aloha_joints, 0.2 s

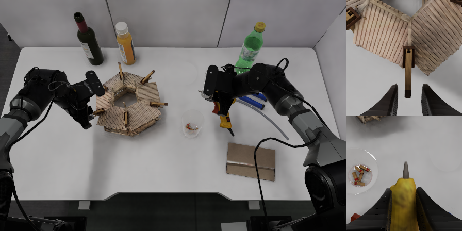R joints 16 101 -76 24 49 -79, 380 -119 179, 28 45 -85, 96 -18 22, 23. L joints -7 91 -67 -3 60 52, 325 248 151, 12 -7 -99, -86 -51 -7, 25. Camera -5 -8 859, 42 0 -91, 1 -100 0
[-0.125, 1.594, -1.173, -0.061, 1.046, 0.905, 0.25, 0.284, 1.767, -1.325, 0.427, 0.862, -1.374, 0.23]

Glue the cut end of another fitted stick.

[-0.136, 1.609, -1.168, -0.046, 1.027, 0.898, 0.24, 0.284, 1.767, -1.325, 0.427, 0.862, -1.374, 0.00]
